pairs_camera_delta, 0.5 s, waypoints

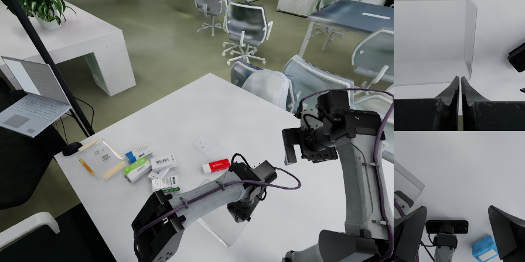R 330 92 642, -2 30 95, 100 -6 4, 87. L 143 298 688, 18 63 76, 75 41 -52, 3. Camera 837, -1 -70 -72

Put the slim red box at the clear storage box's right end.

R: position x=+0 y=+0 z=+0 | L: position x=-25 y=-54 z=+77 rotation rx=+5.5 ry=+8.4 rz=+7.1 grip=+20
